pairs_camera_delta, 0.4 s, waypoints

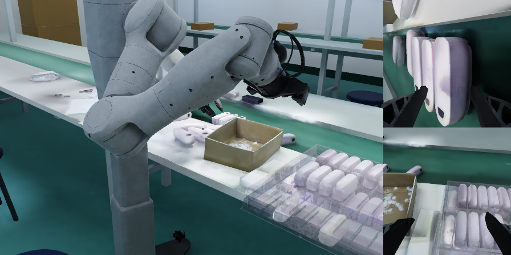R 235 -70 919, 49 33 81, 79 22 -57, 82. L 118 -64 1626, 60 73 -33, -40 63 66, 52. Camera 557, 0 -93 -36

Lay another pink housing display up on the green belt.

L: position x=-30 y=-34 z=-62 rotation rx=+10.4 ry=+17.7 rz=+14.6 grip=+1
